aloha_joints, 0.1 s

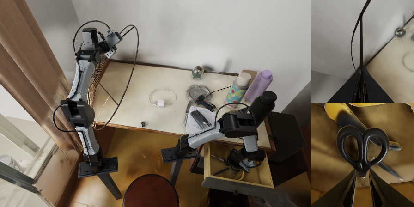R joints -105 127 64 -35 -6 24, -66 -531 -107, 13 12 -98, -76 65 -3, 31. L joints -14 103 120 -34 22 45, 484 46 437, 77 -58 -26, -60 -52 -61, 6. Camera -388 -13 969, 62 -11 -78, -17 -98 0
[-0.239, 1.790, 2.097, -0.593, 0.383, 0.793, 0.06, -1.839, 2.222, 1.118, -0.617, -0.099, 0.426, 0.31]

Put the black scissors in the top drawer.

[-0.234, 1.790, 2.087, -0.584, 0.399, 0.797, 0.00, -1.841, 2.223, 1.110, -0.624, -0.087, 0.426, 0.25]
